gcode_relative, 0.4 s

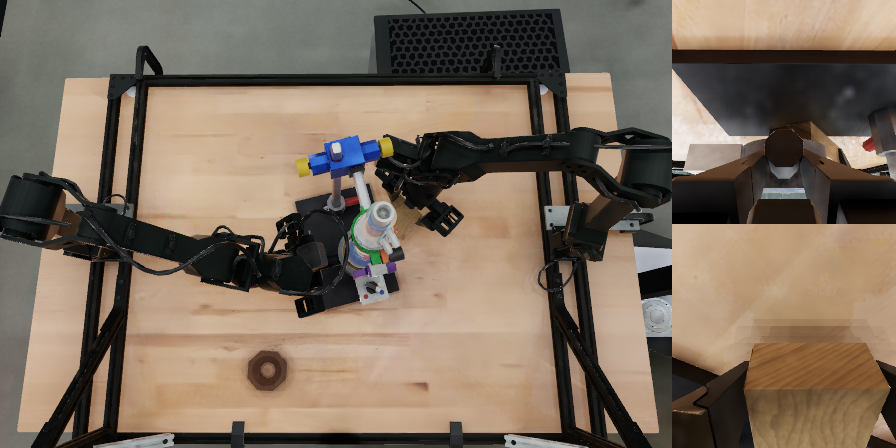R 67 -140 34, -16 16 -97, -69 -72 -1, 60. L -42 16 74, 18 -69 -70, 97 25 0, 22. Camera -160 -3 949, 21 1 -98, 0 -100 -1

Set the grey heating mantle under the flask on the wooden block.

T1 G91 G1 X-17.3 Y16.9 Z-0.8 A0.2 B0.1 C-0.1 S18.7
T2 G91 G1 X0.0 Y0.0 Z0.0 A0.0 B0.0 C0.0 S0.0
